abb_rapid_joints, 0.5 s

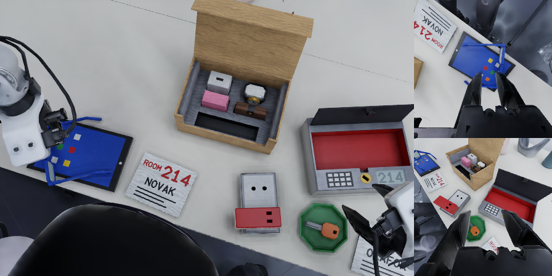R joints -112 -115 130 -13 72 -4 41, 248 -219 128, 49 61 -62, 78 -63 -1, 52. L joints -70 95 -77 15 -12 -60 -76, 184 264 82, -19 -19 -96, -60 80 -3, 21. Camera 96 -36 669, 29 10 -95, 33 -94 0
T_ROB_R: MoveAbsJ [-111.7,-114.8,129.8,-13.0,71.8,-3.6,41.3], vmax, fine, tool0;
T_ROB_R: g_MoveTo 51.5;
T_ROB_L: MoveAbsJ [-70.2,95.1,-77.0,14.7,-12.2,-59.9,-76.0], vmax, fine, tool0;
T_ROB_L: g_MoveTo 20.9;

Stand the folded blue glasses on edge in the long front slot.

T_ROB_R: g_MoveTo 52.3;
T_ROB_L: MoveAbsJ [-65.9,95.1,-77.5,19.4,-2.9,-66.9,-67.3], vmax, fine, tool0;
T_ROB_L: g_MoveTo 19.9;
